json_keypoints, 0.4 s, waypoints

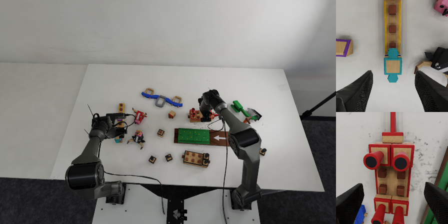R 426 -137 72, 15 1 -99, -98 -10 -15, 87. L 266 333 84, 13 1 -99, 9 -100 0, 60. Camera -81 34 996, 48 3 -88, 4 -100 -1
{"right": {"points": [408.1, -138.0, 190.9, 479.0, -130.9, 80.4, 373.5, -142.1, 64.2]}, "left": {"points": [249.8, 331.6, 202.8, 269.7, 292.9, 84.1, 262.2, 372.4, 83.8]}}

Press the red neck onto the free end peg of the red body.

{"right": {"points": [410.0, -135.7, 184.3, 481.0, -129.0, 73.7, 374.7, -138.6, 57.6]}, "left": {"points": [249.9, 331.4, 202.9, 269.8, 292.9, 84.2, 262.4, 371.9, 83.8]}}
